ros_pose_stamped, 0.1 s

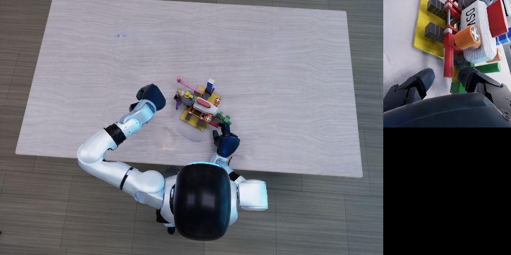R 254 -76 54, 77 35 -53, 63 -29 72, 31, tips -18 70 128, -17 109 126, -51 51 54. L 297 213 188, 9 65 -75, 62 -63 -47, 85, tips 11 33 126, 10 132 134, 43 43 56. Camera 31 27 996, 23 1 -97, 3 -100 0
right_pose: {position: {x: 0.2535, y: -0.0756, z: 0.0543}, orientation: {x: 0.657, y: 0.578, z: 0.462, w: 0.141}}
right_gripper: {position: 0.0310}
right_thumb: {thumb_x: -0.0177, thumb_y: 0.0697, thumb_z: 0.1280}
right_index: {index_x: -0.0167, index_y: 0.1086, index_z: 0.1258}
right_middle: {middle_x: -0.0513, middle_y: 0.0509, middle_z: 0.0535}
left_pose: {position: {x: 0.2967, y: 0.2134, z: 0.1879}, orientation: {x: -0.889, y: -0.293, z: -0.154, w: 0.318}}
left_gripper: {position: 0.0846}
left_thumb: {thumb_x: 0.0114, thumb_y: 0.0326, thumb_z: 0.1264}
left_index: {index_x: 0.0103, index_y: 0.1321, index_z: 0.1343}
left_middle: {middle_x: 0.0428, middle_y: 0.0425, middle_z: 0.0565}

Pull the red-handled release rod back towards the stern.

right_pose: {position: {x: 0.2568, y: -0.0618, z: 0.0552}, orientation: {x: 0.645, y: 0.584, z: 0.474, w: 0.134}}
right_gripper: {position: 0.0294}
right_thumb: {thumb_x: -0.0177, thumb_y: 0.0698, thumb_z: 0.1280}
right_index: {index_x: -0.0166, index_y: 0.1084, index_z: 0.1257}
right_middle: {middle_x: -0.0513, middle_y: 0.0509, middle_z: 0.0534}
left_pose: {position: {x: 0.2968, y: 0.2134, z: 0.1880}, orientation: {x: -0.889, y: -0.292, z: -0.154, w: 0.318}}
left_gripper: {position: 0.0901}
left_thumb: {thumb_x: 0.0112, thumb_y: 0.0334, thumb_z: 0.1266}
left_index: {index_x: 0.0102, index_y: 0.1319, index_z: 0.1343}
left_middle: {middle_x: 0.0427, middle_y: 0.0425, middle_z: 0.0563}
